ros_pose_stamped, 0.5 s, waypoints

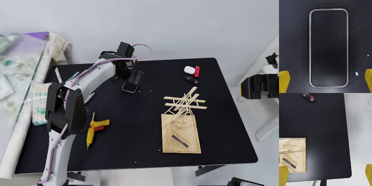R 269 -356 309, 47 1 -88, -2 -100 -2, 94. L 516 76 76, 42 -14 -89, -33 -94 0, 94. Camera 1 -2 712, 55 3 -83, 1 -100 -3
right_pose: {position: {x: 0.2687, y: -0.3562, z: 0.3091}, orientation: {x: -0.970, y: 0.012, z: -0.241, w: 0.006}}
right_gripper: {position: 0.0944}
left_pose: {position: {x: 0.5160, y: 0.0763, z: 0.0760}, orientation: {x: 0.960, y: -0.162, z: 0.226, w: 0.036}}
left_gripper: {position: 0.0944}

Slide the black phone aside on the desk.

left_pose: {position: {x: 0.5454, y: 0.0591, z: 0.0157}, orientation: {x: 0.957, y: -0.179, z: 0.227, w: 0.037}}
